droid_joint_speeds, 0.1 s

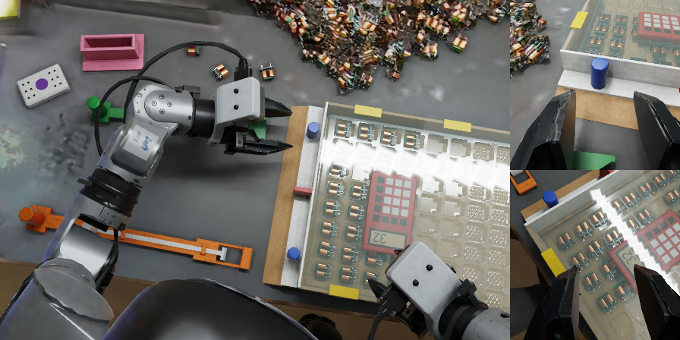R joints -7 -44 3 -47 -2 55 71, 198 -106 95, 21 62 -76, 96 -27 5, 40. L joints -18 23 5 4 2 16 -64, 308 84 49, 44 -81 -40, -87 -49 3, 41. Camera 100 17 724, 20 11 -97, 47 -88 0

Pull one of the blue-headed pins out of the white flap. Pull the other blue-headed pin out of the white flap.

[-0.26, -0.06, 0.30, -0.01, -0.04, 0.10, 0.04, 0.49, -0.01, 0.01, 0.00, 0.03, -0.01, -0.01, -0.02, 0.50]
